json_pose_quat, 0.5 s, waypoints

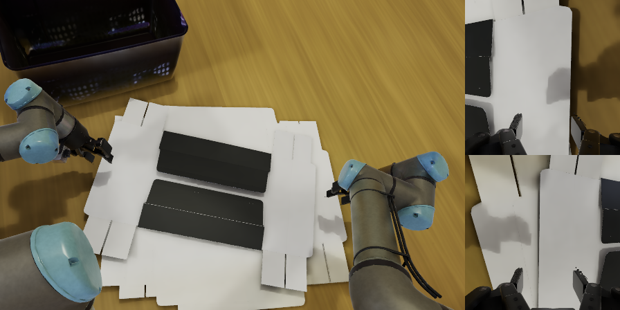R 479 -522 120, 9 41 -91, 20 89 42, 62. L 627 177 94, -8 -41 -91, 21 88 -42, 60. Camera 136 -5 1114, 43 -18 -88, -8 -98 16
{"right": {"position": [0.479, -0.522, 0.120], "rotation": [0.021, 0.108, 0.971, 0.213], "gripper": 0.062}, "left": {"position": [0.627, 0.177, 0.094], "rotation": [0.019, -0.111, -0.970, 0.214], "gripper": 0.060}}

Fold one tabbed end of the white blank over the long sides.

{"right": {"position": [0.478, -0.524, 0.120], "rotation": [0.025, 0.103, 0.971, 0.214]}, "left": {"position": [0.617, 0.179, 0.079], "rotation": [0.022, -0.106, -0.970, 0.217]}}
